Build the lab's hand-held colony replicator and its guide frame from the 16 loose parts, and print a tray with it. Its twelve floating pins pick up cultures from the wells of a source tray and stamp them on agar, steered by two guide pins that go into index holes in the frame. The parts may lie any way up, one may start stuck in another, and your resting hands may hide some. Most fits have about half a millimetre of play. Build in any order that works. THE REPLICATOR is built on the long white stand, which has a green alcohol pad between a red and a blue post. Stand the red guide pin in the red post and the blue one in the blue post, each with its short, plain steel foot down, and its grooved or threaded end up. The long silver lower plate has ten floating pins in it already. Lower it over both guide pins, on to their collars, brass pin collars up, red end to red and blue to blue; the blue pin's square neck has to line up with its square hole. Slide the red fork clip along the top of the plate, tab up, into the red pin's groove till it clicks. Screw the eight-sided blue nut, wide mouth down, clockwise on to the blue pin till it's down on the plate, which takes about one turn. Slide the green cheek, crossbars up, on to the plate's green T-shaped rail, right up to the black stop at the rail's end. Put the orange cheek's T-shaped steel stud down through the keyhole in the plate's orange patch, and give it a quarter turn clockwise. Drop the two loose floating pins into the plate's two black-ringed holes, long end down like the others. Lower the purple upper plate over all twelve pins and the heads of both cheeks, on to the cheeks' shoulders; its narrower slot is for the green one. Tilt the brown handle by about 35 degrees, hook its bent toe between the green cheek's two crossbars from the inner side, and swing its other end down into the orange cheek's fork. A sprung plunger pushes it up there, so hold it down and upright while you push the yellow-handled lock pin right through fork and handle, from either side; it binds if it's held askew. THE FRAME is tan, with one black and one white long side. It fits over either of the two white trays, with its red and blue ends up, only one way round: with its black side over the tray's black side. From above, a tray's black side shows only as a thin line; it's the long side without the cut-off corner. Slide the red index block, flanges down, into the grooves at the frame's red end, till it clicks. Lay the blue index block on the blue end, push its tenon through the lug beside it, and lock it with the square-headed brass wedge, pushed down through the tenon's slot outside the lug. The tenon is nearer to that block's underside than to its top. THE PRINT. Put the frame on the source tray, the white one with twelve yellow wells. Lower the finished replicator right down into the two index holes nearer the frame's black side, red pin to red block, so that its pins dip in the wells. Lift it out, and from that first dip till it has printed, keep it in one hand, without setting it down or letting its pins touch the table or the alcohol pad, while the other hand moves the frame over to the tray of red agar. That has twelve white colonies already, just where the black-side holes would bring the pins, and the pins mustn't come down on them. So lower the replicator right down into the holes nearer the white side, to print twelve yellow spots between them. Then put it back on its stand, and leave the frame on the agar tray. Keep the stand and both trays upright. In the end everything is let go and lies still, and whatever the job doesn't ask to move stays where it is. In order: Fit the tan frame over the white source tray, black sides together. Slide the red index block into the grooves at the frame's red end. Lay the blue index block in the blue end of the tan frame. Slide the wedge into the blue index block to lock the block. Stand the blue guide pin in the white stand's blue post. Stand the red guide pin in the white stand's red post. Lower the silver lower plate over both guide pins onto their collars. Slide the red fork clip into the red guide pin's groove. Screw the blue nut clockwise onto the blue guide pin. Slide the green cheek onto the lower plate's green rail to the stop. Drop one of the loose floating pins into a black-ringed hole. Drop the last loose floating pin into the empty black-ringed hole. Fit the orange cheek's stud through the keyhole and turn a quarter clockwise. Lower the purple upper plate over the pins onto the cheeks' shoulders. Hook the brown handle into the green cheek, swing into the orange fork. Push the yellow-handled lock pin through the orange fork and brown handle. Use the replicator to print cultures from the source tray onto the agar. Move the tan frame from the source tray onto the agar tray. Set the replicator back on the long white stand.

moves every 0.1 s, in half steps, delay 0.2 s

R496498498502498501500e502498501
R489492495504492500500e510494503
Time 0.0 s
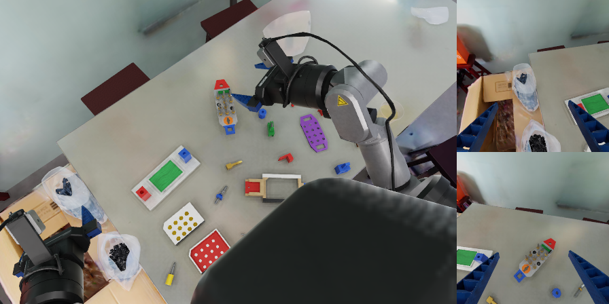C569 R506657364433556548558500581101e585647282 L405662279459559570586500551101e463656187

R478486486509484500500e521488508
R467478477514478503500e531482509
R459476466516472504500e540478509
R454476454518466505500e546470512
R453476443519464507500e553462515
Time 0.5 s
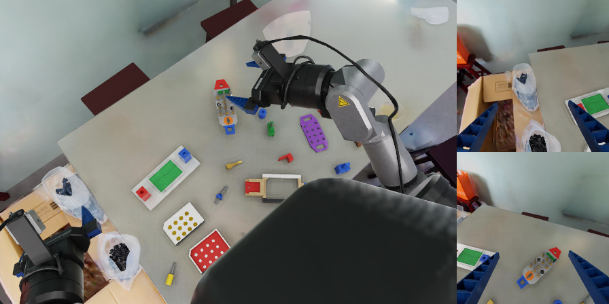C569 R501653361425551543548495588101e589645284 L405662279459559570586500551101e463656187

R456480433515464510500e557454515
R462484425511464510500e558448518
R469490424509466509500e556440522
R477496426504472509500e556432522
R490506432500480509500e552426522
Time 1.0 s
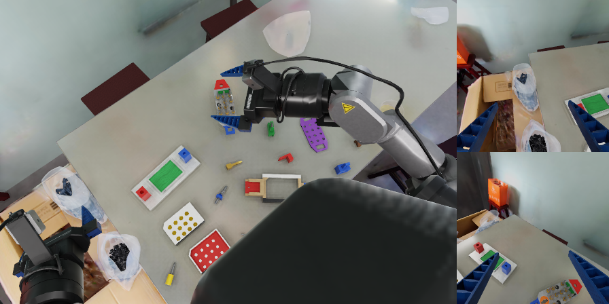C569 R489646345410537523519484597101e601634288 L405662279459559570586500551101e463656187

R502518443496488507500e547420522
R516532459492496503500e540416523
R530546477488504496500e532414525
R545560496488512489500e525412526
R562576511491520482500e516412526
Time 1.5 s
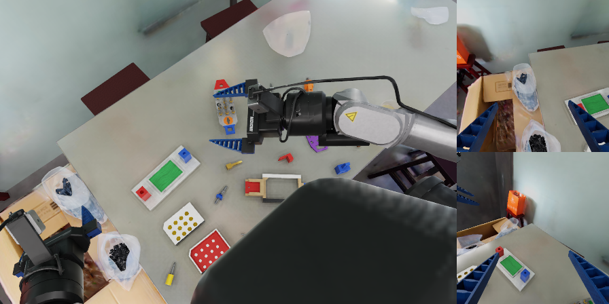C569 R488647332405530512509487599101e613615294 L405662279459559570586500551101e463656187

R580590523493526474500e510414525
R599600530495528466500e501418525
R618604533498530461500e494422526
R634600532500530455500e488428523
R644592526502526452500e485434521
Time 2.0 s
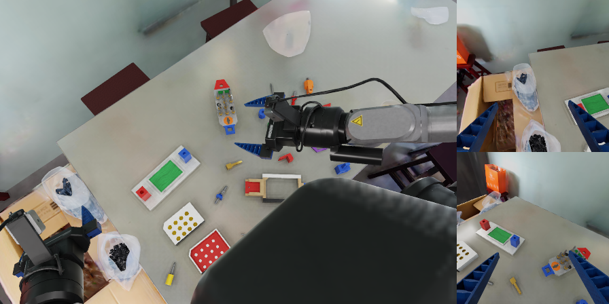C569 R507667339418548530528488595101e615594301 L405662279459559570586500551101e463656187

R647578523502524452500e483442520
R644562517503520454500e482450518
R631546512503516459500e481460515
R611534507502512465500e484468514
R583520504502508474500e486478511
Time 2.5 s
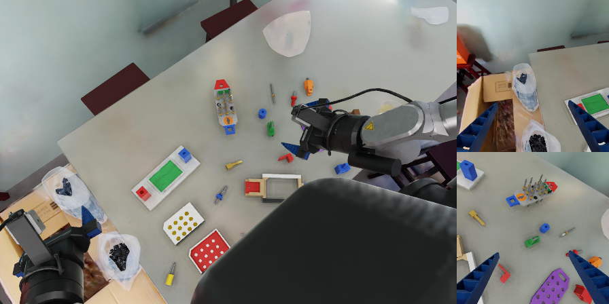C569 R545687347455575548541470586101e612579306 L405662279459559570586500551101e463656187

R549510500502504483500e493488505
R521504499501502494500e496496503
hold
hold
hold
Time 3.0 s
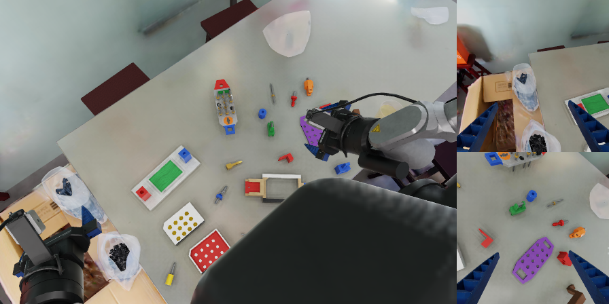C569 R557690347466580550540464584101e610575308 L405662279459559570586500551101e463656187

hold
R488510480494496490500
R476522459486492484500
R448530431476488481500
R440536420471484477500
R426540407465482476500
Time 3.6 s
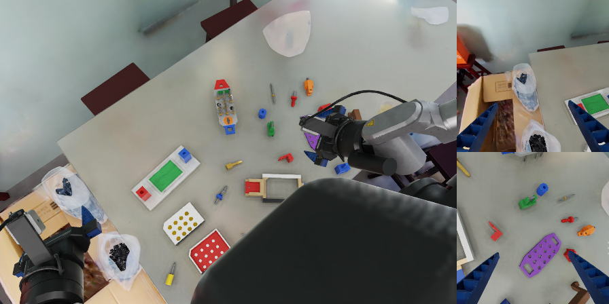C569 R555695340475587542531466589101e609582308 L405662279459559570586500551101e463656187

R420538406465480476500
R424532419470482480500
R436530432472484484500
R451526446478486486500
R458522454481488488500
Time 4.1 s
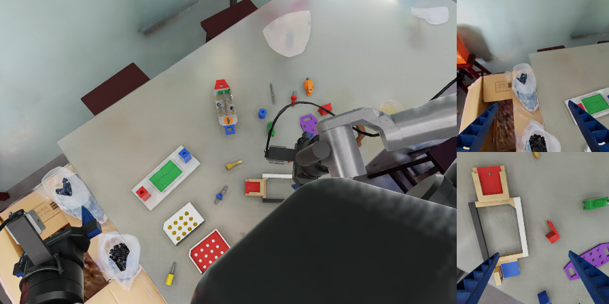C569 R543704320491599514513487598101e605603311 L405662279459559570586500551101e463656187

R471516465486492493500
R476512472489494495500
R490508484493496496500
R493502492
hold
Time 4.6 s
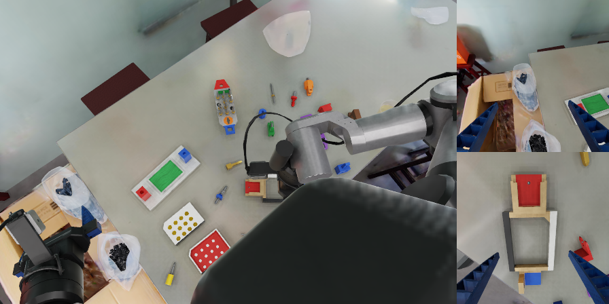C569 R536708310500600501504499600101e596615313 L405662279459559570586500551101e463656187

hold
hold
R496518498
R494536499500502500500
R496544496
R496542494
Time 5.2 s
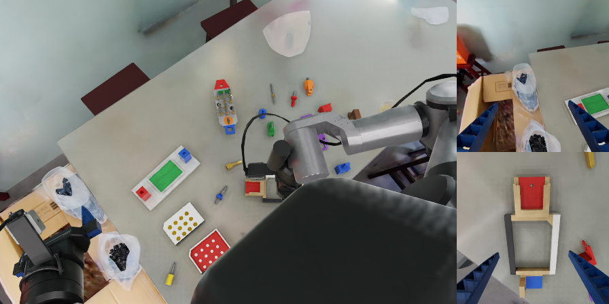C569 R535711310500600500503500600101e594617313 L405662279459559570586500551101e463656187

R501534494
R502528496
R502516496500500500472
R502506496500500500472
R500502496500500500484
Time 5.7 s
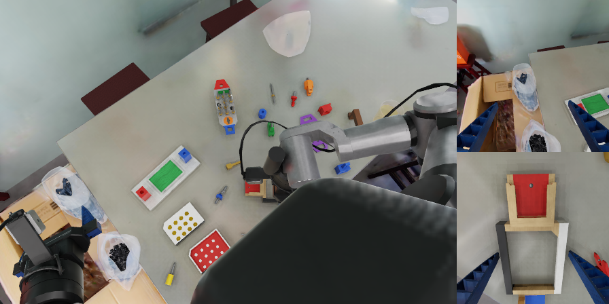C569 R534719310500600500504500600090e592622311 L405662279459559570586500551101e463656187

R500502496500500500488
R500502496500500500488
R500502496500500500488
R500490496
R500476496
R501472498
R499474502
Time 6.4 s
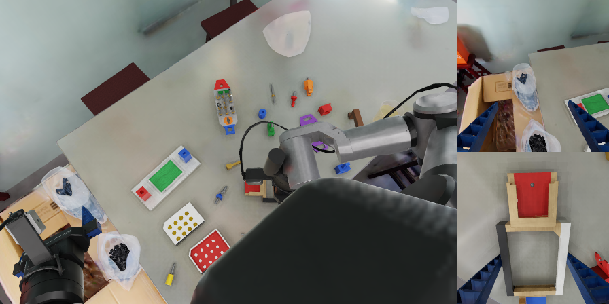C569 R535717309500600500504500600086e593621311 L405662279459559570586500551101e463656187

R497484501
R497492501
hold
hold
hold
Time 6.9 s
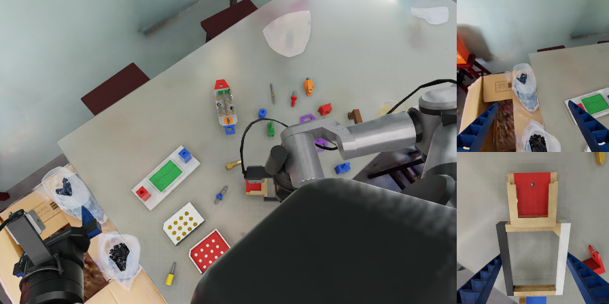C569 R534714310500600500504500600086e592620313 L405662279459559570586500551101e463656187

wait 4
R487482495500490500490
R474462489500480500490
R442458482499474502490
R421466474499474502490
R398476466501474503490
R395482465501476503490
R394490466501478503490
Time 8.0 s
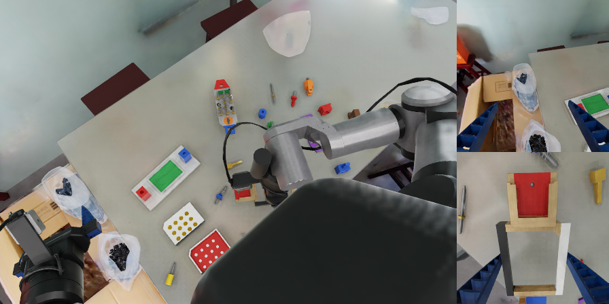C569 R523706305501600500487500599086e584622315 L405662279459559570586500551101e463656187

R396492466499478502490
R395496465499478502490
R395498465500478500490
R397502464502478501490e387496492
R397504464502480501490e391488490
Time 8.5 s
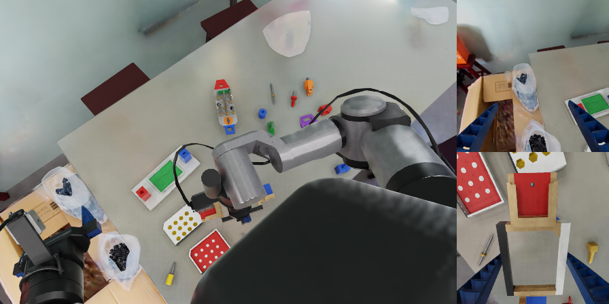C569 R498704296500600500468500595086e559630315 L405662279459559570586500551101e463656187

R402506468502480501490
R404508467500480500490
R417512469500480500490
R424514473500480500490
R441520479500480500490
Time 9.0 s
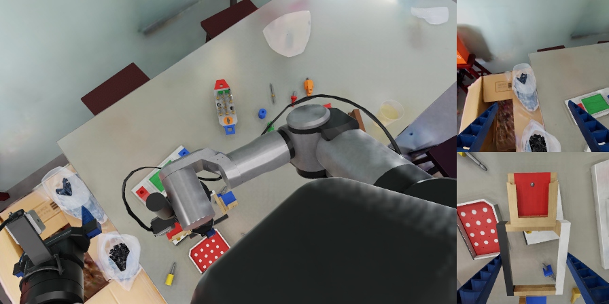C569 R474706288500600500451500587086e534630310 L405662279459559570586500551101e463656187

R452524485502482501490
R470526489502484501490
R479524492500486500490
R490514497500492500490
R496504500e492492503
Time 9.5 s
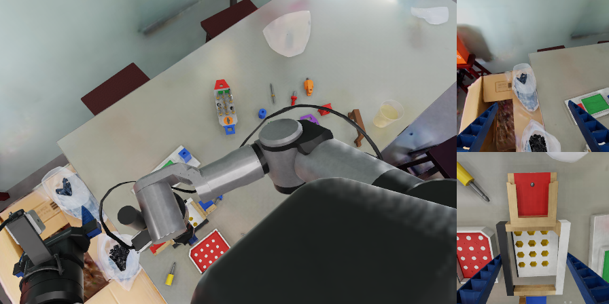C569 R462712283499600500437500577086e522629303 L405662279459559570586500551101e463656187

Re496492504
R498500504
hold
hold
R498504504
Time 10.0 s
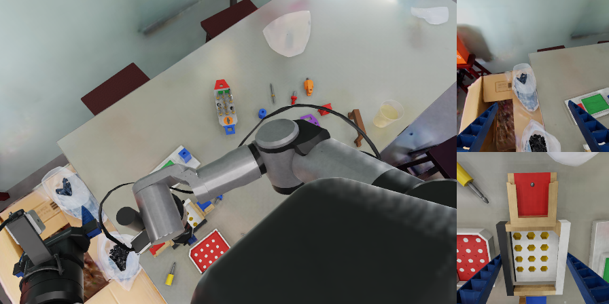C569 R461712283499600499436500577086e521628302 L405662279459559570586500551101e463656187

R499508506503500499490
R500508504
R498504499
R498504499
R497506501
R498508499
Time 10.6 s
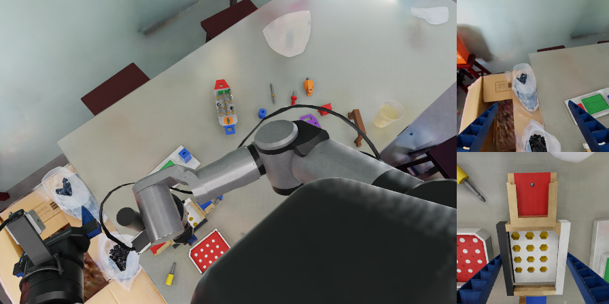C569 R462713284500600500436500577086e521628302 L405662279459559570586500551101e463656187

R500508500
R501508498e497492505
R500508500e496490504
R499508502
R499508502
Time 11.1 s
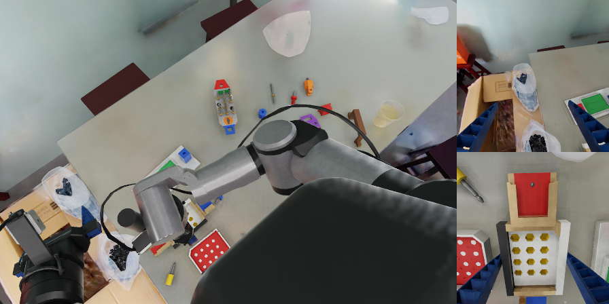C569 R461715284500600500436500577086e520628302 L405662279459559570586500551101e463656187

R500508500
R500508500
R500506500
hold
hold
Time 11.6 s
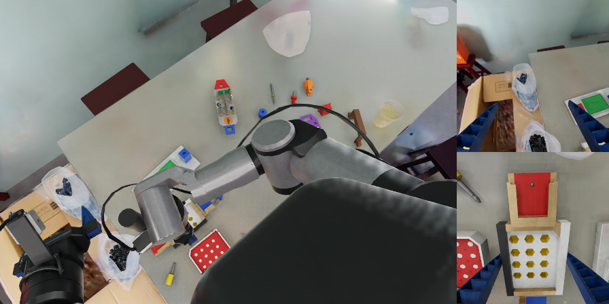C569 R461716284500600501436499577086e520627302 L405662279459559570586500551101e463656187

hold
R500502500500500500514
R500502500500500500512
R500498500500500500509
R500494500
R501478498
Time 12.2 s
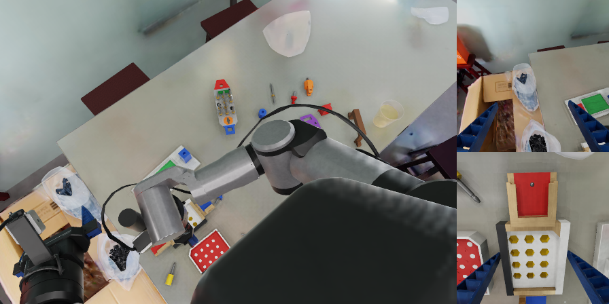C569 R461716284500600501436499577096e520627302 L405662279459559570586500551101e463656187

R500462500
R497462501
R499468502
R500484500
R500494500
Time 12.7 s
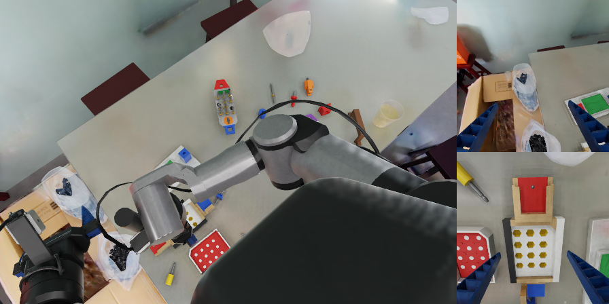C569 R461710284500600501436499577097e520626304 L405662279459559570586500551101e463656187

Re497490505
Re497490505
hold
hold
hold
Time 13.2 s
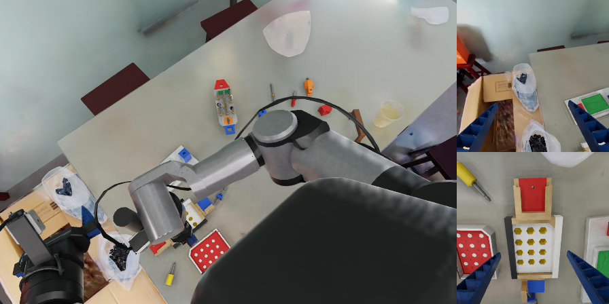C569 R461708284500600501436499577097e521624305 L405662279459559570586500551101e463656187

R517500515500522500500
R537500530500544500500
R564500550500550500500
R578500558500546500500
R594498572500544500493
R600498577500540500493
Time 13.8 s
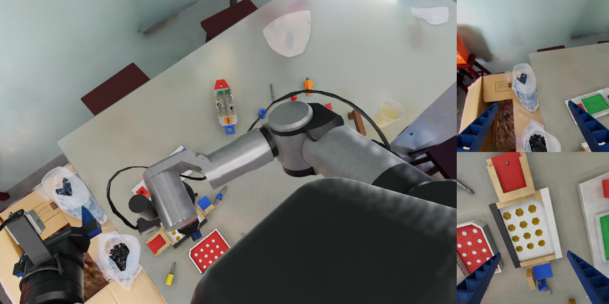C569 R470708291499600501461499592097e529625311 L405662279459559570586500551101e463656187

R604498582500538500467
R603496579498538499471
R606496578498538499469
R605496580500538500483
R608498579500538500491
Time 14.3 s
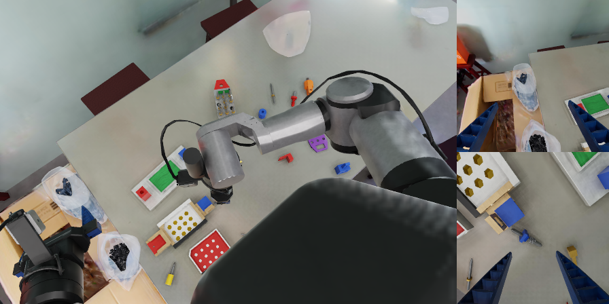C569 R497706313499600501499499600056e558621321 L405662279459559570586500551101e463656187

R608498579498538499500e598472496
R608500579499538497500e589470491
R607504581501540498500
R609506582501540498500
R611508583498538499500
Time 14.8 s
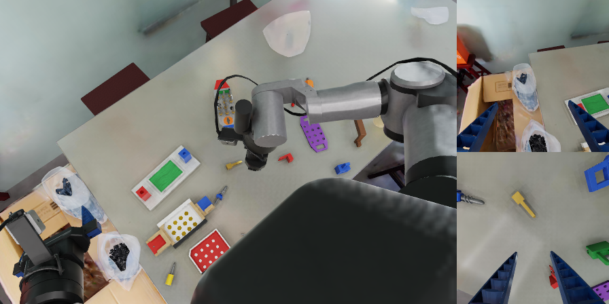C569 R520706330499600500528500596048e579614322 L405662279459559570586500551101e463656187

R611508583498538499500
R612508584501540498500
R609508582501538498500
R606508578501538498500
R597508574501538498500
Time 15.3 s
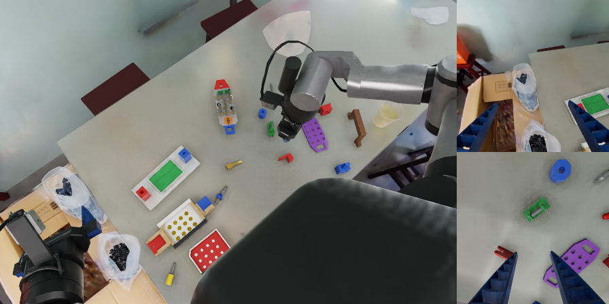C569 R545707351498600500558501581048e592606319 L405662279459559570586500551101e463656187

R590506566499534497500
R577506557501534498500
R565506549500534500500
R552506540500536500500
R545504536498540499500
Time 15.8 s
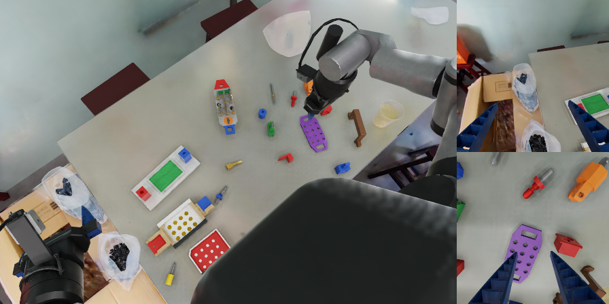C569 R567708367499600500580500560048e594605319 L405662279459559570586500551101e463656187

R529502526499536502500
R523502521500530500500
R512502511500516500500
R503500504
hold
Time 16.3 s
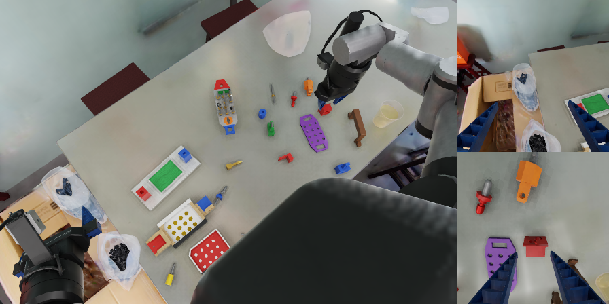C569 R577709375500600500594500534048e590609319 L405662279459559570586500551101e463656187

hold
R500518496
R501534494
R503538495
R504534497498502499500
R502528501
